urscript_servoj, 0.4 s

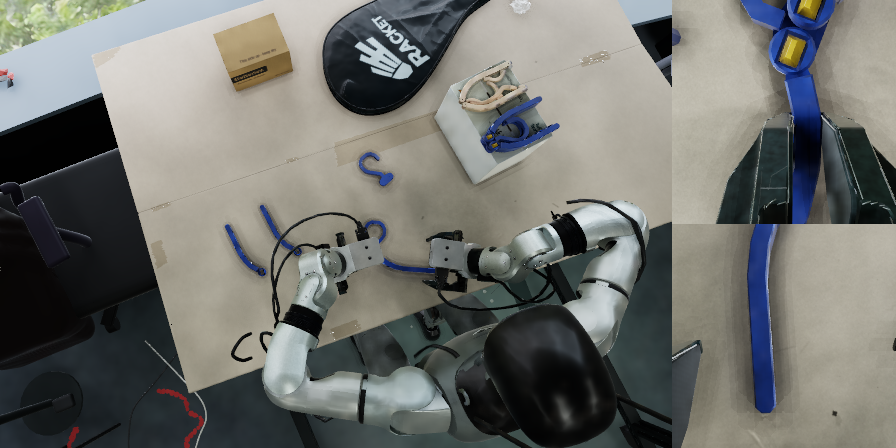R joints -68 -62 72 -48 96 40 -37, 189 -14 47, 30 55 -77, 88 -48 0, 76. L joints -60 74 -64 -14 -27 26 -54, 243 119 14, -2 -44 -90, -100 8 -2, 10. Camera 172 190 942, 17 -7 -98, -36 -93 0
servoj([-1.1871, -1.0823, 1.2641, -0.8297, 1.6822, 0.6933, -0.6510]) # right
rq_move(18) # right
servoj([-1.0482, 1.2978, -1.1205, -0.2490, -0.4680, 0.4578, -0.9478]) # left
rq_move(224) # left

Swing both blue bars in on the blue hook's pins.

servoj([-1.2105, -0.9804, 1.2732, -0.8190, 1.7511, 0.6931, -0.7701]) # right
rq_move(19) # right
servoj([-1.0682, 1.2891, -1.1220, -0.2646, -0.4794, 0.5135, -0.9599]) # left
rq_move(255) # left
